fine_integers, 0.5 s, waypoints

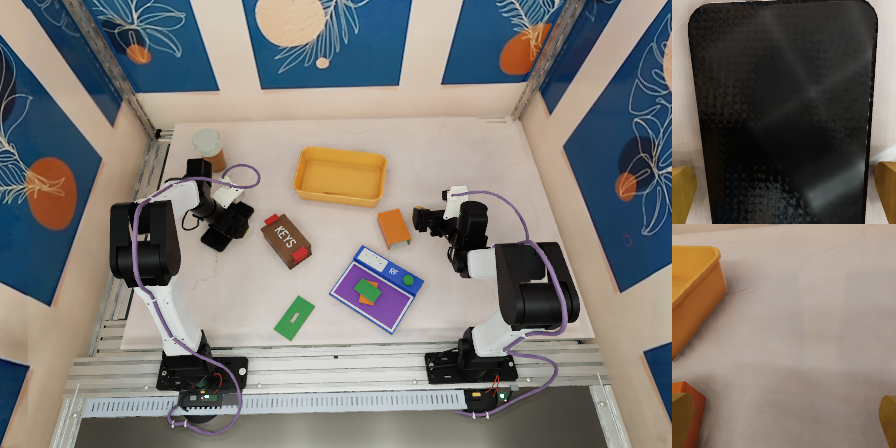R 385 -273 74, 87 19 -45, 14 -98 -15, 93. L 395 298 13, 22 -13 -97, -51 -86 0, 93. Camera -172 -12 961, 51 0 -86, -2 -100 -2
38483,-27277,7357,-25114,-548,-15228,9300,39525,29757,1290,29394,-8112,3806,9272

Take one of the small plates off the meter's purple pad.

32488,-27426,7702,-28009,2840,-11462,9300,38686,29894,4958,29389,-8091,3540,9300
